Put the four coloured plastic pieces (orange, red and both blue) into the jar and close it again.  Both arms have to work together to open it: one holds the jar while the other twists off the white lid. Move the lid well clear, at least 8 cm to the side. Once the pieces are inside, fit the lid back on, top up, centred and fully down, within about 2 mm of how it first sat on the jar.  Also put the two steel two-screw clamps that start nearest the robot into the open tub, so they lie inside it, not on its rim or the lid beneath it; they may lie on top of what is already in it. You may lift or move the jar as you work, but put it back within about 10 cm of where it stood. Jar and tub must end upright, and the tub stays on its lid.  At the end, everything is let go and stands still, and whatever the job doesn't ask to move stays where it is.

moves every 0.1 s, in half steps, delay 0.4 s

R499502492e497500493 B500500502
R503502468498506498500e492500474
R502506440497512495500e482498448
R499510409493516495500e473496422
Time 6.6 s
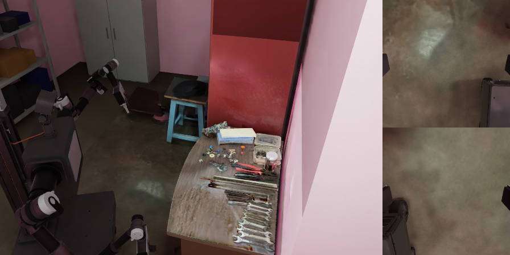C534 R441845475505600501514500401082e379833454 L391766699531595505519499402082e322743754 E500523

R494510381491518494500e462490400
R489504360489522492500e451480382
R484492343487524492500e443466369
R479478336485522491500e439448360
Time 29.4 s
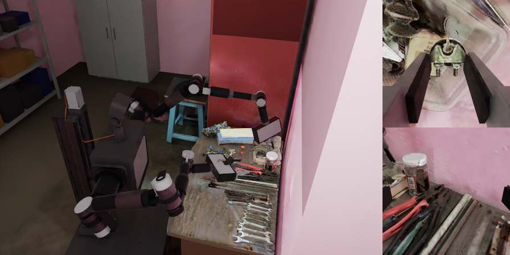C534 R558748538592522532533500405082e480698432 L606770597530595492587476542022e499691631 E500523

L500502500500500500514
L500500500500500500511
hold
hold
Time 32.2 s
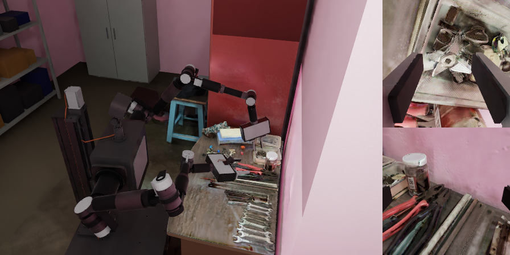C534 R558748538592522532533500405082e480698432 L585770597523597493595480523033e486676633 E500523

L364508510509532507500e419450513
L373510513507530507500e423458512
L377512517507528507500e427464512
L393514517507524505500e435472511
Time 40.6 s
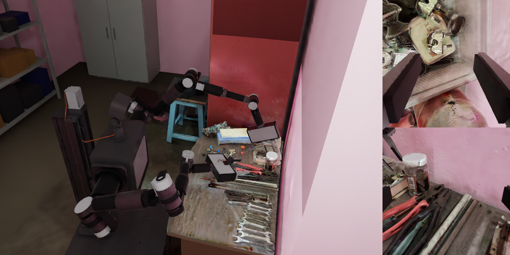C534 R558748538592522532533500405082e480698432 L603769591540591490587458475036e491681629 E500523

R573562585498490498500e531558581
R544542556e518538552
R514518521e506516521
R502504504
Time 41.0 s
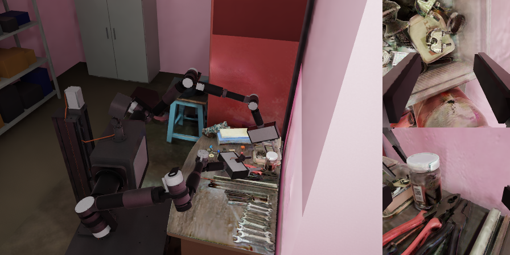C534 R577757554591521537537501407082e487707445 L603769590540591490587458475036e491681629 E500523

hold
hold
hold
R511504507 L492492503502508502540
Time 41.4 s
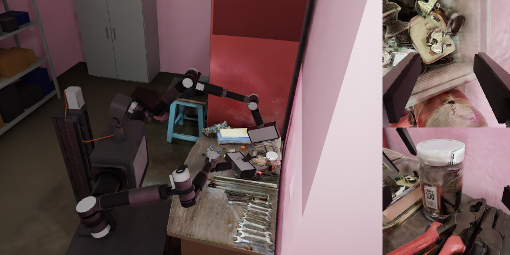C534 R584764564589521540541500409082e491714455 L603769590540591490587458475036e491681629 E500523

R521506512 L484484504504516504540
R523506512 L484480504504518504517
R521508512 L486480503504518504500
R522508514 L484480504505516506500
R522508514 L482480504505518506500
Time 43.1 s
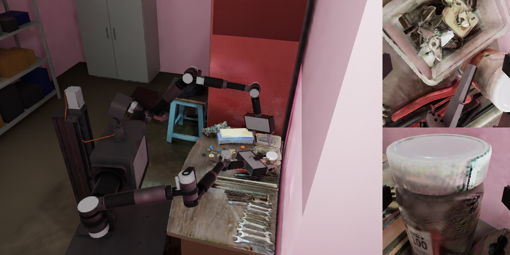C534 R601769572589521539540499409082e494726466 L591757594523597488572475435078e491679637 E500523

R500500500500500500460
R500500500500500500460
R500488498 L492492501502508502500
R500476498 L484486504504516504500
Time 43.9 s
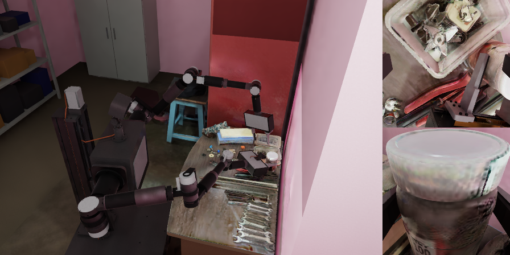C534 R602768573589521540541500409059e494728467 L589755594520597488567478430078e492680637 E500523

R500472498 L485482506506516503500
R500472498 L484482504504516504500
R500484498 L494492501502508502500
R500496498
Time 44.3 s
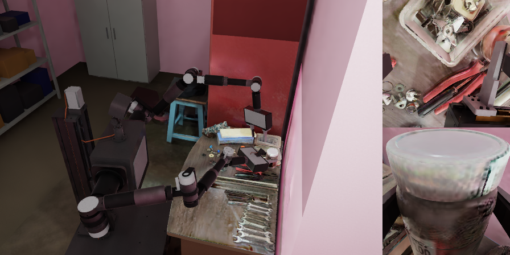C534 R602763573589521540541500409059e494726466 L586750595515598490558483421078e492680638 E500523

hold
hold
hold
R494496501500498500490e500496496
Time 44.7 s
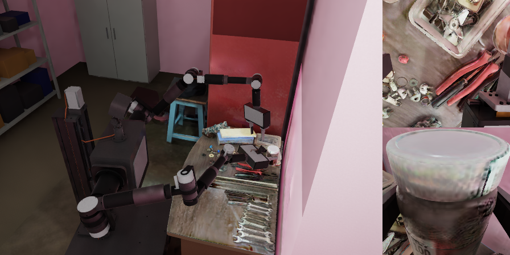C534 R601759573589521540541500409059e493723465 L583748596512599491552486416078e492680637 E500523

R478490504500492498490e498486484
R456482505499486494490e494474466
R436478503499482492490e491464451
R414480501499476492490e487458439
R395488495499472494490e480452430
R380498487500472498490e476450426
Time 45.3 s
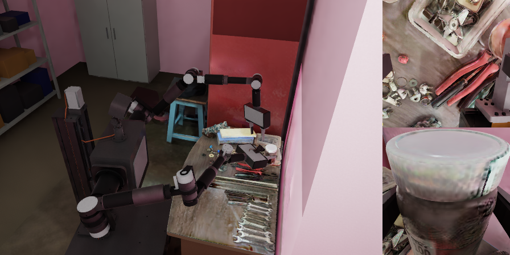C534 R598757574588520544545499411059e493721462 L583748596512599491552486416078e492681637 E500523

R371506479498472500490e472450425
R368514474496472502490e468454429
R374520471497476506490e467460435
R388520472499480506490e470466445
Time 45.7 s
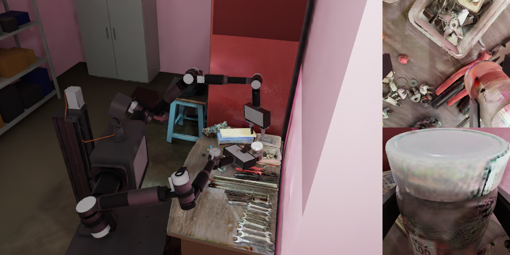C534 R577754574579516560561498421059e490712450 L583748596512599491552486416078e492681637 E500523

R415516475499484506490e475476458
R448512485498490504490e485486475
R483504494e495496490
hold
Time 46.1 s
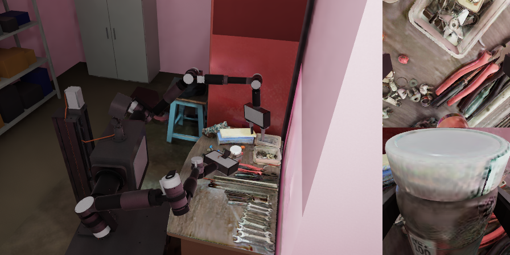C534 R550757570565519574575499434059e484703437 L583748596512599491552486416078e492681637 E500523

hold
hold
hold
L475492476500506502500e489492493
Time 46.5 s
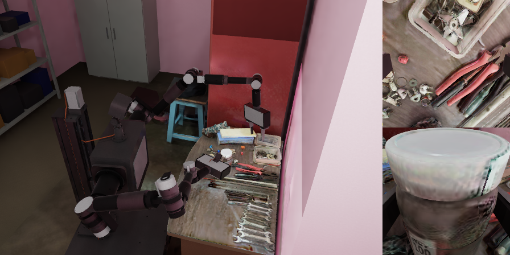C534 R540759567560521578579500439059e481700432 L583748596512599491552486416078e492681637 E500523

L413476421503522508500e465470478
L345464370507540511500e437450460
L308464361513546511500e421444454
L316476391517542508500e425452460
L374486435513530505500e449470473
L451494475504512502500e479488488
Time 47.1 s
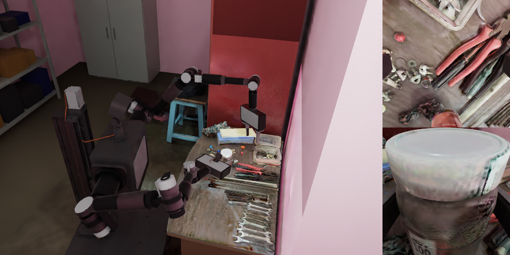C534 R540759567560521578579500439059e481700432 L576746589509599491547488412078e490678635 E500523

L492498497
hold
hold
hold
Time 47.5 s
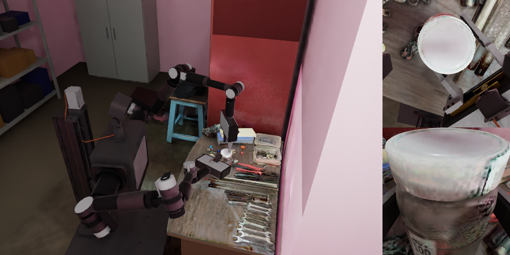C534 R540759567560521578579500439059e481700432 L539741565500600500518500402078e475668627 E500523

hold
L502512500
L502524500
L502528502
L502526502
L500526502
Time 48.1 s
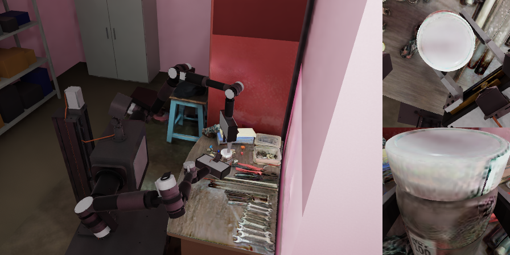C534 R540759567560521578579500439059e481700432 L538741565500600500518500402078e474668627 E500523

L502528502
L502528502e515508510
L502526502e515508510
L498514500500500502460
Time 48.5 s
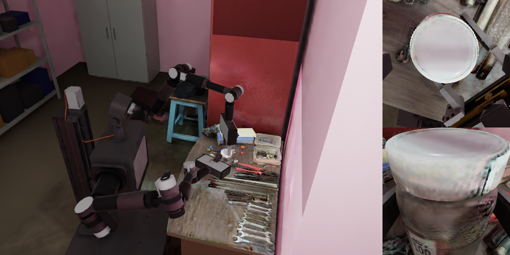C534 R540759567560521578579500439059e481700432 L539746565501600500517500401078e475668627 E500523

L498504500500500502460
L500502500500500500460
L500502500500500500460
L500500500500500500460
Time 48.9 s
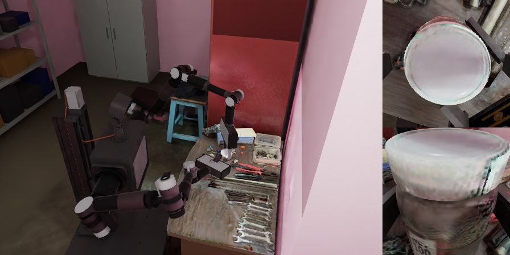C534 R540759567560521578579500439059e481700432 L540751566501600500517500402078e477669629 E500523

L500500500500458500490
L500500500500416500490
L502500502500404500490
L500500502500406500490
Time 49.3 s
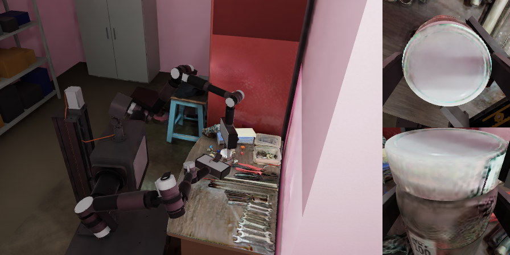C534 R540760567559521578579500439059e481700432 L540752566500600501518501402056e477669629 E500523

L502500504502408498490
L502500502502406500490
L502498502502406500490e486500481
L502500502502408500490e489500487
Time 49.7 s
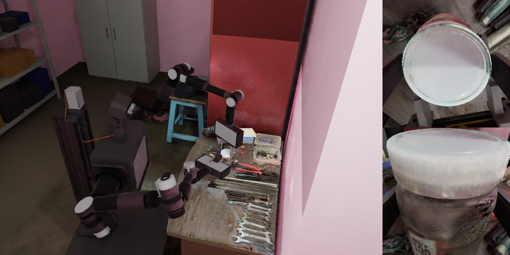C534 R540760567560521577579500439059e481700432 L540752566499600500570500428056e473668624 E500523

L498490498500450500490
L500476500500492498490
L502472500
L502482500e514500519
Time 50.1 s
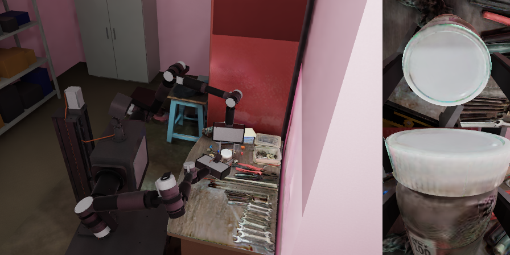C534 R540760567560521577579500439059e481700431 L539752566499600500600501494056e469667618 E500523

L494484505e511496527
L486482505
L485478510
L487476509
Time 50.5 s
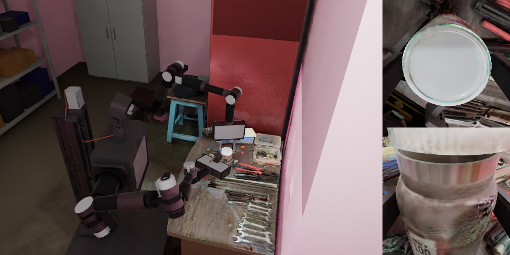C534 R540760567560521577579500439059e481700431 L539749566500600501600500507056e467667617 E500523

L487478509
L487478509e499492524
L487478509e501492526
L485478508
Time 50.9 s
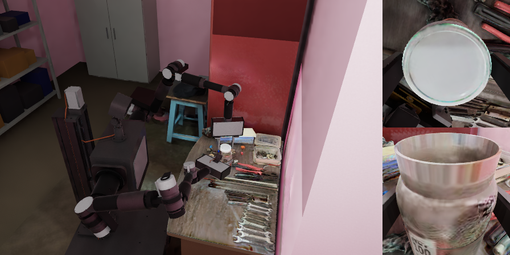C534 R540760567560521577579500439059e481700431 L537744567500600500600500507056e467665622 E500523

L485478508
L485476510
L487478509
L492488505
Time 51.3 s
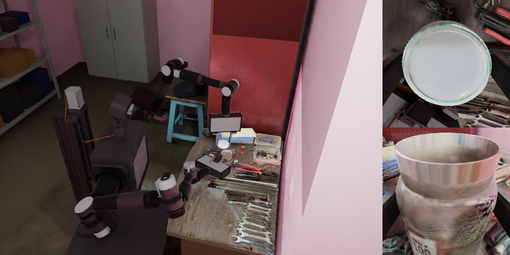C534 R540760567560521577579500439059e481700431 L535740569500600501600500507056e466663625 E500523

L498496500e505500508
Le509502507
hold
hold
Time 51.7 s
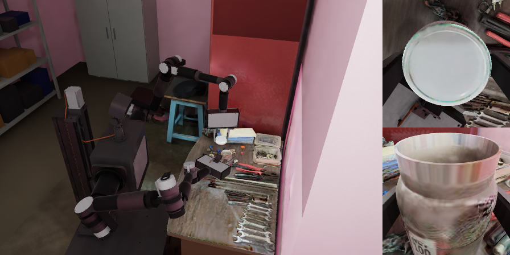C534 R540760567560521577579500439059e481700431 L532735571500600500600500507056e463660628 E500523

hold
L498508504e500500504
L495524511e497496510
L486546520502496500490e492492519
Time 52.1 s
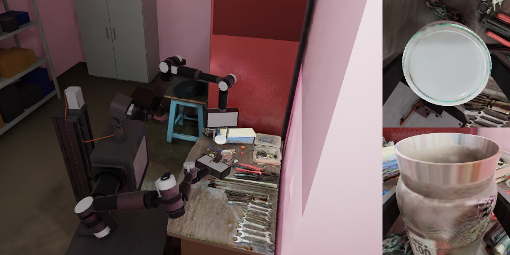C534 R540760567560521577579500439059e481700431 L531734571500600501600500507056e463660629 E500523

L475564529e487486528
L463578534e481484532
L450586540e478482537
L438588543e478482541
L432586541e478486539
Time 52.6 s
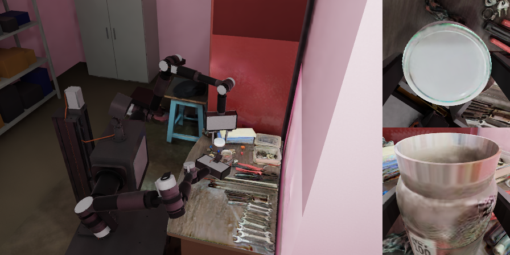C534 R540760567560521577579500439059e481700431 L530742574501600501600499509056e462659632 E500523

L430576538e480486536
L431564533498502502490e481490532
L444548524e484492524
L465526516e491496513
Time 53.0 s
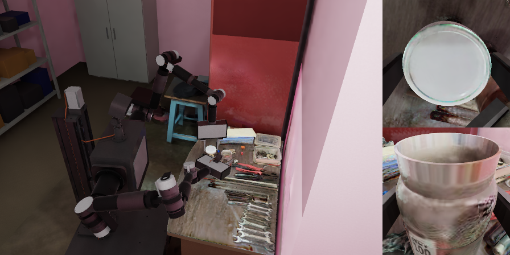C534 R540760567560521577579500439059e481700431 L521758581501600501600499509056e458656639 E500523

L487510505e496498504
hold
hold
hold
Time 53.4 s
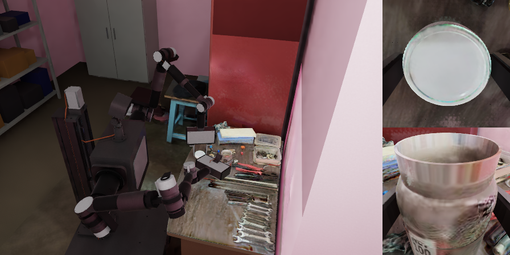C534 R540760567560521577579500439059e481700431 L506773589499600501600501508056e454653645 E500523

hold
L500512500
L500524500
L500526500
L500522500
L498522500
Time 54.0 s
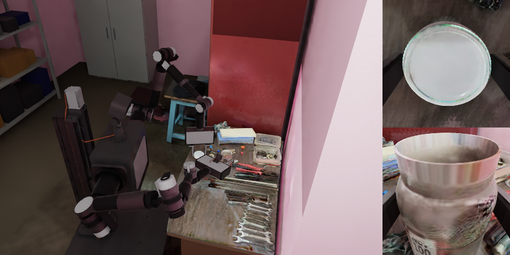C534 R540760567560521577579500439059e481700431 L505774589500600500600500508056e454653646 E500523

L498524502e521508504
L500524502e523510506
L498522498
L498516500
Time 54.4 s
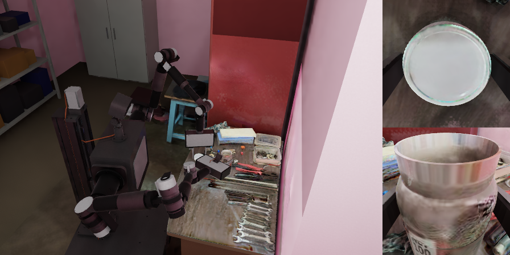C534 R540760567560521577579500439059e481700431 L505778588500600500600500508056e456654645 E500523

L500506500500502500515
L500502500500502500515
L500502500500500500508
hold
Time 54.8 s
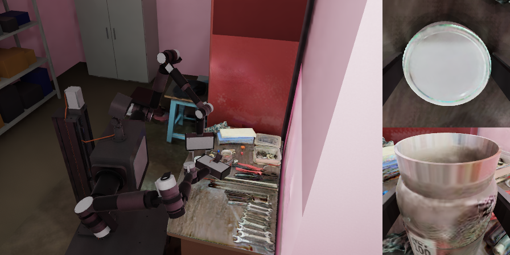C534 R540760567560521577579500439059e481700431 L506783589500600500600500508056e459655645 E500523

hold
hold
L500488500
L498476500
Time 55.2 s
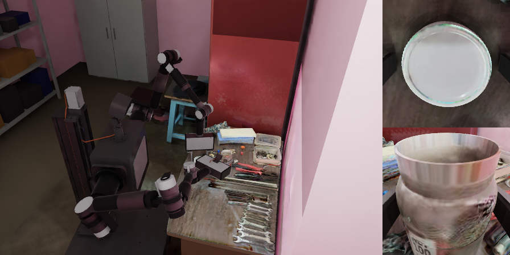C534 R540760567560521577579500439059e481700431 L506783589500600500600500508072e460655645 E500523

L500474500
L502476500e500500518
L502474500500500500460e500500520
L500472498500500500460
L500484498500500500481
L502494498500500500491
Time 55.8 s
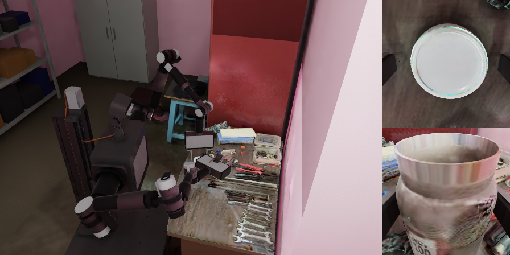C534 R540760567560521577579500439059e481700431 L505780589500600501600500508071e458655646 E500523

hold
hold
hold
hold
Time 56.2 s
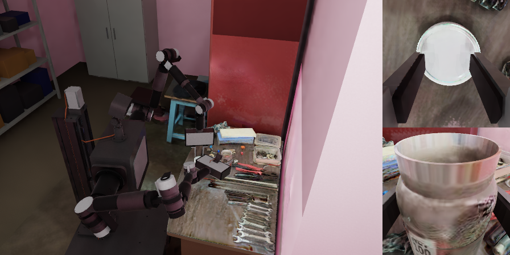C534 R540760567560521577579500439059e481700431 L505776589500600501600500507030e458654648 E500523

L510500499e504502502
L540496498498500500500e520510498
L578492498496502500500e539518492
L611492504e557530488
L632496514498502502500e571540484
L639500525e575546482
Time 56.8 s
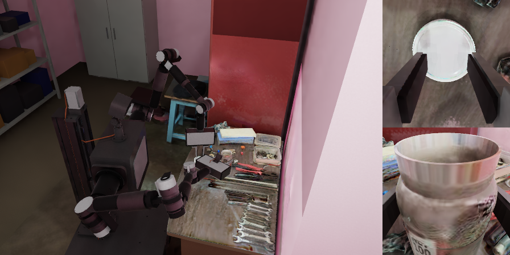C534 R540760567560521577579500439059e481700431 L507775589500600500600500507028e459655648 E500523

L647506537500502500500e577552482
L637510544500504498500e573556484
L622512547502504500500e565554485
L601512546504504500500e557552486
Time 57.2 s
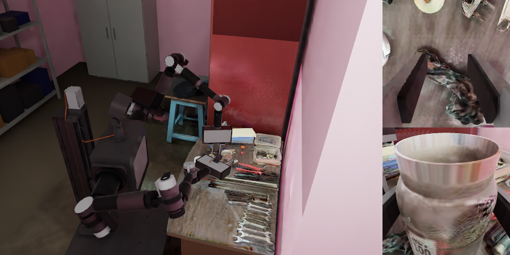C534 R540760567560521577579500439059e481700431 L528773590499600498600501505027e469660646 E500523

L574514536504504498500e541540490
L539510522e522524496
L515504508e510510497
L504502502
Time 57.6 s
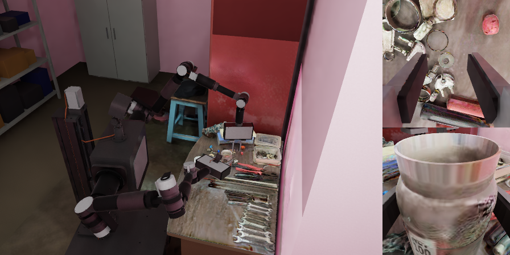C534 R540760567560521577579500439059e481700431 L557773598499600499600501502027e484671642 E500523

hold
hold
hold
L498512502
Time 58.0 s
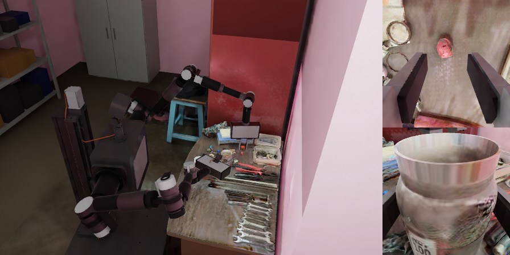C534 R540760567560521577579500439059e481700431 L567775603500600500600500500027e490677641 E500523

L496522502
L496526500
L498524500
L498522500
L500520500
L500518502
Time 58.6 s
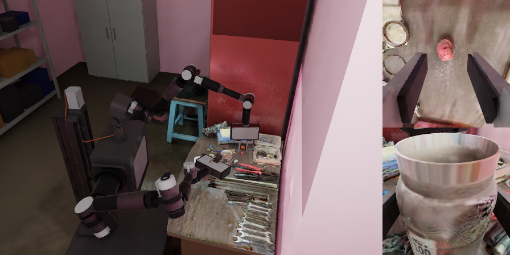C534 R540760567560521577579500439059e481700431 L567778603501600500600499500027e490677641 E500523

L500510502500500500473
L500502500500500500473
L500500500500500500488
L500500500500500500488
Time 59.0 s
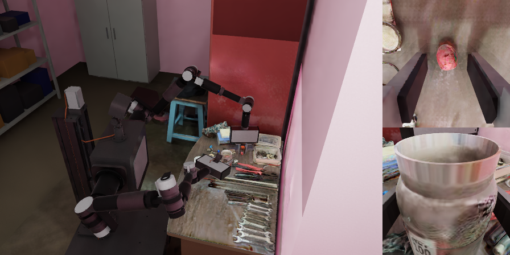C534 R540760567560521577579500439059e481700431 L567783603501600500600499500027e491678641 E500523

L500500500500500500488
L500488500
L500476500
L502474500
L502474500
L500472500
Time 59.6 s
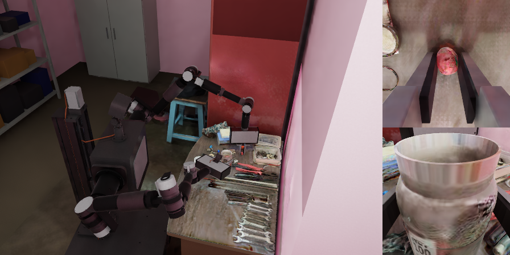C534 R540760567560521577579500439059e481700431 L566783603500600500600500499013e491678641 E500523

L500474500
L502486500
hold
hold
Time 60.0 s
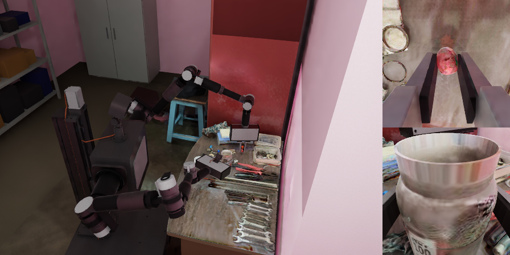C534 R540760567560521577579500439059e481700431 L566779604500600501600500500013e490677641 E500523

hold
L479454454498510500490e486488485
L425358361498532500490e451464451
L371300308500546498490e422450430
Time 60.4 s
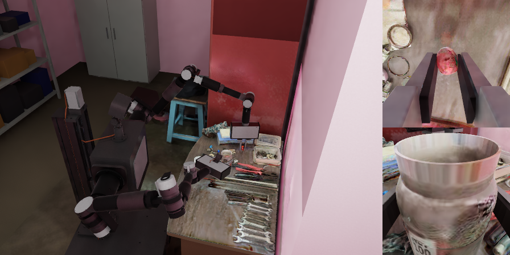C534 R540760567560521577579500439059e481700431 L567776604500600501600500500013e490677641 E500523

L375340346502540498490e431460441
L441432434500518498490e467484473
L493490487
hold
hold
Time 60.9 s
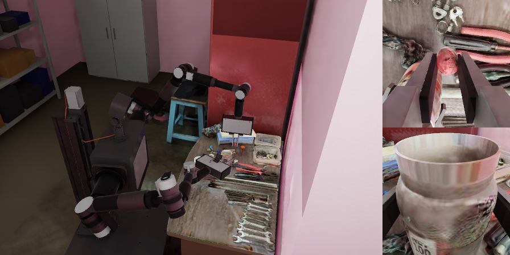C534 R540760567560521577579500439059e481700432 L548747577499600500597501478013e480670633 E500523

hold
L491510487e497500494
L474530465e494500485
L470532461e494502485
L482516480e497502490
L496504496
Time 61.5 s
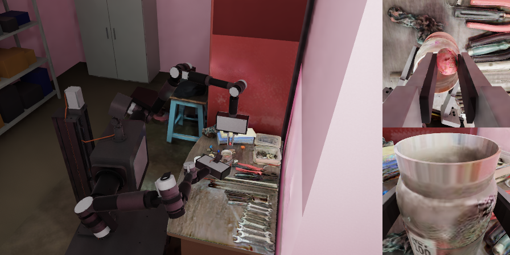C534 R540760567560521577579500439059e481700431 L544742571500600500596500473013e476668629 E500523

hold
hold
hold
L500508496
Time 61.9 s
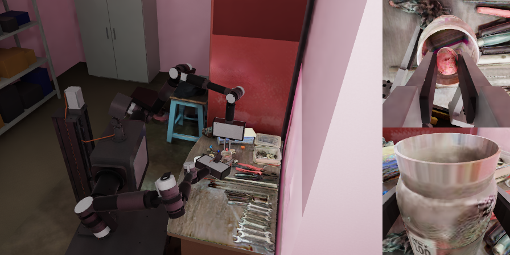C534 R540760567560521577579500439059e481700431 L539747566500600500596501472013e475668627 E500523

L499514494
L500522496
L500528500
L500528500
L500528500
L498526500
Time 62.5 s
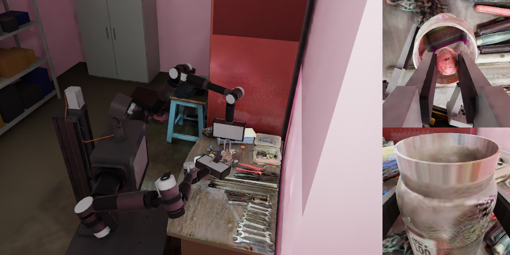C534 R540760567560521577579500439059e481700431 L540748565500600500596500472013e475668627 E500523

L498528502e515508510
L500528500e517510510
L500528498
L498530500
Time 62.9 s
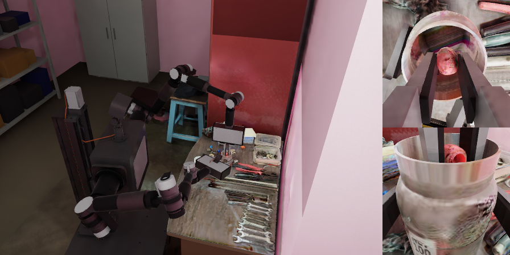C534 R540760567560521577579500439059e481700431 L540754565500600500596500472013e476669627 E500523

L498528502
L498528500
L500516500500500500514
L500504500500500500505
